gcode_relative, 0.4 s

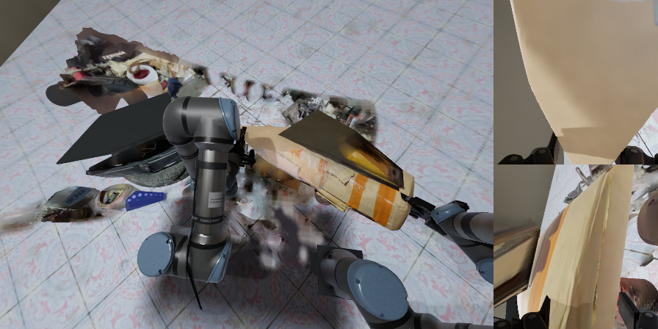R 301 -536 264, 63 72 -30, -6 -35 -94, 69. L 561 130 261, 96 -14 -23, -23 4 -97, 54. Camera 84 5 1017, 37 11 -92, 12 -99 -7

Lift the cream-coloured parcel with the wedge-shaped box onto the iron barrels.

T1 G91 G1 X-2.7 Y-13.0 Z-15.3 A-0.1 B0.0 C-0.5 S27.5
T2 G91 G1 X4.4 Y-16.1 Z-15.7 A0.0 B-0.3 C-0.8 S17.1
